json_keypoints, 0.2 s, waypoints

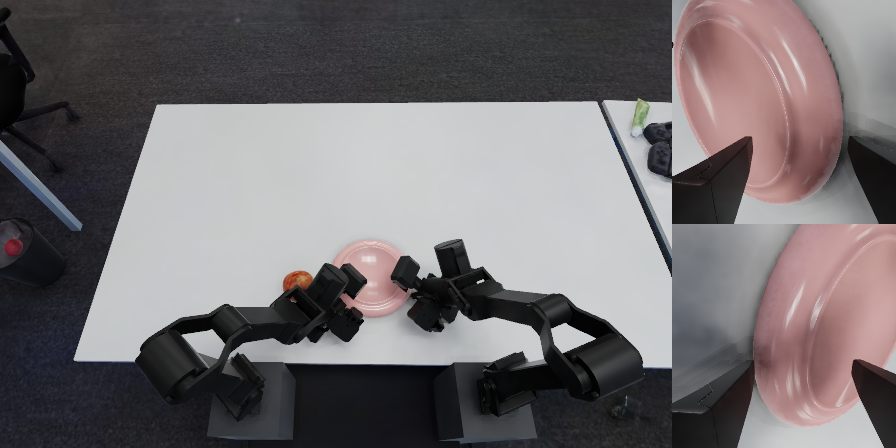R 236 -96 35, 35 51 -79, 34 71 61, 57. L 215 49 35, 46 -41 -79, -53 59 -61, 57. Camera -95 46 923, 49 2 -87, 0 -100 -2
{"right": {"points": [194.9, -157.1, 129.0, 223.1, -122.8, 11.0, 249.6, -68.2, 58.3]}, "left": {"points": [160.2, 97.8, 129.8, 194.5, 71.5, 11.3, 235.4, 26.0, 58.4]}}

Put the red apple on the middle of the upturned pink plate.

{"right": {"points": [192.6, -166.2, 128.8, 221.0, -132.5, 10.5, 247.2, -76.5, 58.7]}, "left": {"points": [155.9, 105.4, 130.1, 189.8, 80.5, 11.0, 231.3, 33.8, 58.5]}}
